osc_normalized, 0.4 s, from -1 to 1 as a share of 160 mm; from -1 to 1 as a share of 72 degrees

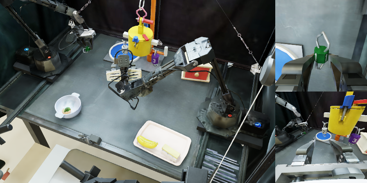R 10 18 192, 87 48 -8, 48 -88 -1, 50. L 172 310 75, -1 -24 -97, -3 97 -24, 24. Camera -772 -386 948, 62 26 -74, 39 -92 0

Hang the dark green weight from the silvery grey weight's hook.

[0.000, 0.000, 0.000, 0.000, 0.000, 0.000, -0.61, -0.071, -0.293, 0.090, -0.257, 0.184, 0.297, 1.00]
